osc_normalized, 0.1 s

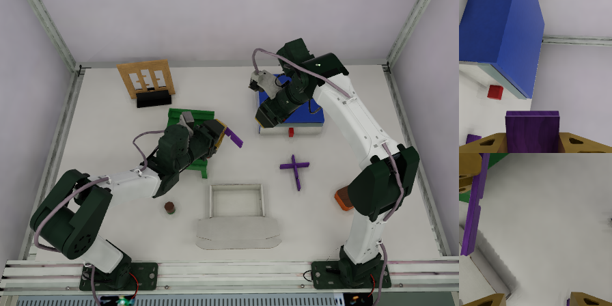R 353 -84 228, 15 45 -88, 76 -62 -18, 29. L 356 31 162, 69 -68 -26, 17 -20 97, 23. Camera -168 6 954, 50 0 -87, -1 -100 -1

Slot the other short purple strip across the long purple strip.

[-0.012, 0.048, 0.012, 0.007, 0.004, -0.029, 0.37, 0.003, -0.006, -0.020, 0.005, 0.006, -0.005, 0.61]
